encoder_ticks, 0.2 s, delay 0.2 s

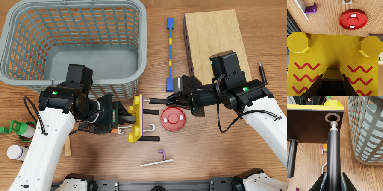R joints 20 77 57 -38 -54 -54, 242 -22 225, 2 87 -50, 100 -2 1, 14. L joints -8 72 61 -72 44 -101, 196 104 211, -3 -70 -71, 100 1 -5, 17. Camera 21 35 895, 34 3 -94, -2 -100 -4
2272,2927,2696,1615,1431,1436,14,1954,2871,2736,1233,2546,897,17

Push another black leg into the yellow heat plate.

2298,2924,2706,1625,1451,1471,0,1954,2871,2736,1233,2546,897,0
